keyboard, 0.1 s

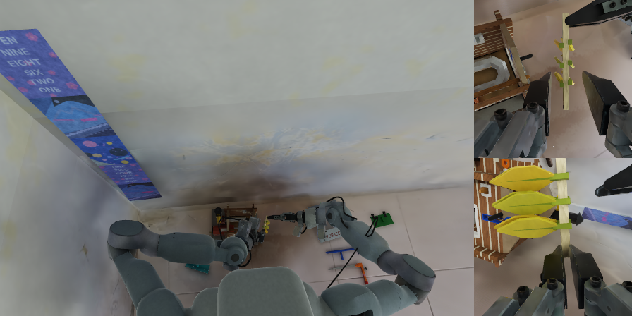R 132 1330 318, -94 32 7, -33 -93 -18, 7. L 94 1307 264, 38 82 42, 91 -26 -33, 27. Camera 1572, -1 91 41, 100 1 0

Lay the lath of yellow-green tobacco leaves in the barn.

R> d1 x7
